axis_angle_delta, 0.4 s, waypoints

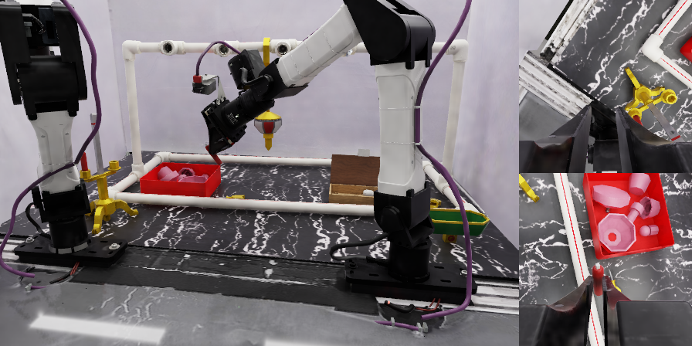R 263 97 157, 29 80 -52, 95 -20 23, 11. L 139 426 260, 44 35 -83, 61 -79 -1, 29. Camera -589 -155 383, 94 15 -31, 16 -99 0

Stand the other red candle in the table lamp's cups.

right position: -4.4 13.0 7.1; rotation: 0.91 0.24 0.35 28.8; gripper: 0.0
left rotation: 0.81 -0.23 -0.54 0.1; gripper: 3.0
